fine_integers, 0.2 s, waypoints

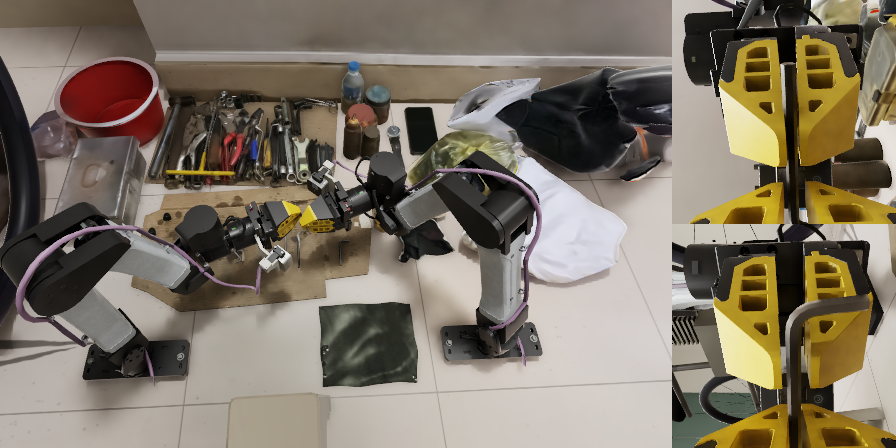R 216 9 171, -40 92 1, 2 1 -100, 4. L 238 32 171, 39 -92 -1, 2 2 -100, 9. Camera -180 -24 863, 49 -3 -87, -5 -100 1
21634,926,17063,-15354,-3356,3073,426,23846,3246,17118,-3770,20116,-19738,943

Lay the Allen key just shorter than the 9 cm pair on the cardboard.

21626,916,17126,-15354,-3356,3073,0,23847,3246,17128,-3820,20065,-19825,2028
